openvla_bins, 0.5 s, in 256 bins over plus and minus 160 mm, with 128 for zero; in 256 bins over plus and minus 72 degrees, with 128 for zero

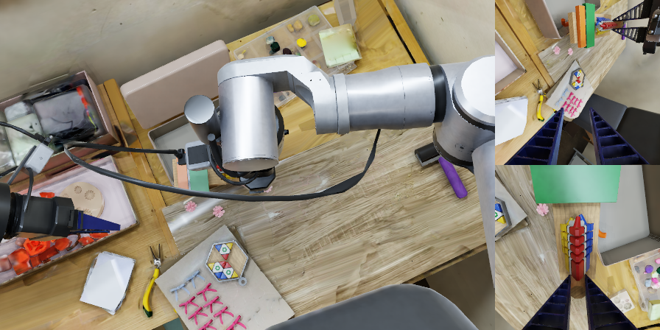R 19 -4 878, 0 22 98, -11 -97 22, 19. L -215 96 795, 77 13 63, 64 -18 -75, 36. Camera 957, 0 -22 -97

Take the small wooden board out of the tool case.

155 200 121 128 139 173 13 128 128 128 128 128 128 86
